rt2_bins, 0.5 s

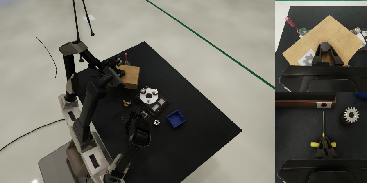R 294 -158 15, 61 14 -78, 22 -98 0, 7. L 361 189 195, 81 6 -59, 5 -100 -4, 26. Camera 47 -473 1038, 30 46 -84, 83 -56 -1

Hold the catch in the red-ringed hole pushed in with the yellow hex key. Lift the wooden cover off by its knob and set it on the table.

0 128 128 128 128 128 128 255 109 173 131 127 129 160 255
